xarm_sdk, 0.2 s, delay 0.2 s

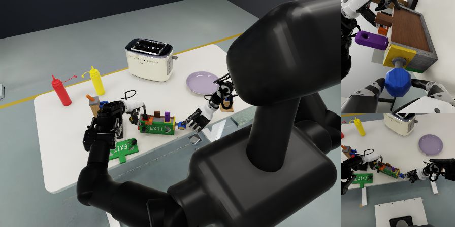R 384 -47 57, 8 98 -16, 29 -17 -94, 35, tips -21 114 186, -22 169 203, -34 117 152, -55 123 145, -76 129 139. L 488 96 72, -31 -36 -88, 76 -65 0, 46, tips 20 124 171, 22 203 183, 30 145 130, 52 150 125, 74 154 119. Camera -105 274 811, 58 -31 -75, -47 -88 0
right.set_servo_cartesian([383.9, -46.6, 56.7, -99.6, -17.1, -1.5])
right.set_gripper_position(313)
right.move_thumb(-21.0, 113.7, 185.7)
right.move_index(-21.5, 169.2, 203.1)
right.move_middle(-33.8, 117.4, 151.8)
right.move_ring(-54.9, 123.2, 145.2)
right.move_little(-76.0, 129.3, 139.4)
left.set_servo_cartesian([488.4, 95.5, 72.5, -180.0, 28.0, 49.3])
left.set_gripper_position(402)
left.move_thumb(19.8, 123.9, 171.2)
left.move_index(21.8, 203.4, 183.0)
left.move_middle(30.3, 145.3, 130.4)
left.move_ring(52.2, 150.1, 124.8)
left.move_little(73.5, 154.0, 119.0)

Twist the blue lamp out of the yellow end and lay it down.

right.set_servo_cartesian([384.1, -48.8, 55.7, -113.0, -33.0, 4.9])
right.set_gripper_position(0)
left.set_gripper_position(0)
left.move_thumb(19.7, 123.8, 171.2)
left.move_index(21.8, 203.2, 183.0)
